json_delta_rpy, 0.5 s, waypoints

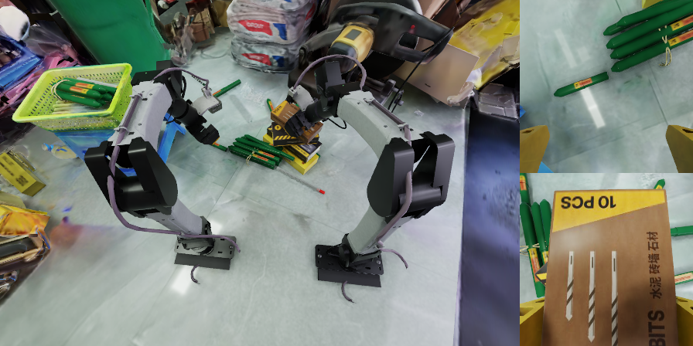R 413 -48 181, 39 46 -80, 79 -61 3, 81. L 347 259 195, 30 -21 -93, -68 -73 -6, 94. Camera -83 3 712, 47 9 -88, 10 -99 -5

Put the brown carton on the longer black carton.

{"right": {"position": {"x": 3.8, "y": 1.4, "z": -39.6}, "rotation": {"roll": -1.6, "pitch": 5.1, "yaw": 0.0}, "grip": 0.72}, "left": {"position": {"x": -0.2, "y": 0.0, "z": 0.3}}}
